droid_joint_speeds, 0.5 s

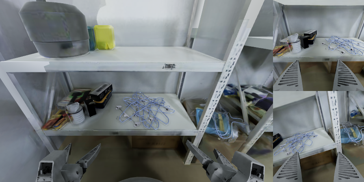R joints -126 17 8 -164 15 -22 12, 332 -268 155, 92 -3 -38, -14 -95 -27, 119. L joints 128 -3 -7 -163 -4 17 -6, 334 251 161, 93 -2 -37, -2 -100 0, 119. Base. Camera 34 23 617, 87 0 -50, 0 -100 0

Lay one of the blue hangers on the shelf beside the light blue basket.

[0.00, 0.00, 0.00, 0.00, 0.00, 0.00, 0.00, 0.01, 0.00, 0.00, 0.00, 0.00, 0.00, 0.00, 0.00, 0.01, 0.049, 0.005, 0.000]
